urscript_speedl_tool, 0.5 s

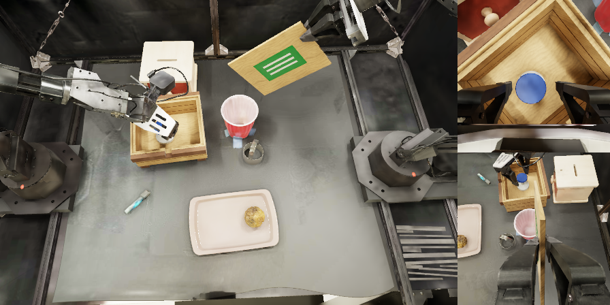R 151 475 492, -79 62 -3, -3 1 100, 5. L -186 741 432, 21 92 32, 85 -1 -53, 62. Camera 818, -1 90 43, 100 1 0

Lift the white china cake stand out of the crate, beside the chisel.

speedl(in_tool([0.000, 0.000, 0.000, 0.00, 0.00, 0.00]), a=5) # right
rq_move(255) # right
speedl(in_tool([0.003, -0.001, -0.001, 0.00, 0.00, 0.00]), a=5) # left
rq_move(142) # left
